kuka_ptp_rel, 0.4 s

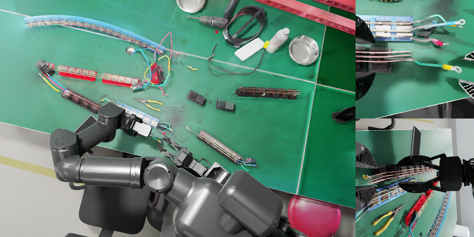R joints -8 -9 82 -85 -2 9 7, 80 302 120, 3 91 -40, 100 -3 0, 27. L joints 79 60 26 -111 -14 3 -37, 77 451 84, 2 -19 -98, -99 -15 1, 44. Camera 77 220 1512, 10 6 -99, 54 -84 1

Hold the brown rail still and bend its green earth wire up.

R: PTP_REL {A1 0.08, A2 -2.53, A3 -0.09, A4 -3.87, A5 -0.15, A6 1.41, A7 0.07}
R: GRIP(27.9)
L: PTP_REL {A1 1.71, A2 -1.10, A3 2.53, A4 -1.14, A5 -0.15, A6 -0.45, A7 -1.11}
L: GRIP(44.1)
